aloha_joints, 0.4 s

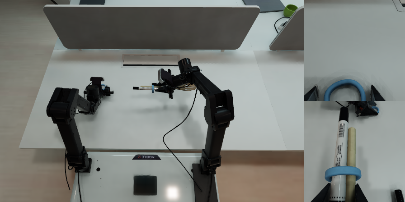R joints 15 111 85 -41 -55 -64, 379 -57 138, -1 84 -53, 100 0 -2, 25. L joints -4 114 40 45 -5 -1, 464 282 12, 87 1 -50, 1 -100 -1, 57. Camera -154 -35 966, 48 1 -88, 1 -100 0
[-0.074, 1.981, 0.699, 0.793, -0.079, -0.013, 0.64, 0.270, 1.937, 1.481, -0.711, -0.958, -1.111, 0.28]

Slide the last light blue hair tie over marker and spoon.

[-0.075, 2.020, 0.705, 0.844, -0.082, -0.021, 0.64, 0.270, 1.937, 1.481, -0.711, -0.958, -1.111, 0.00]
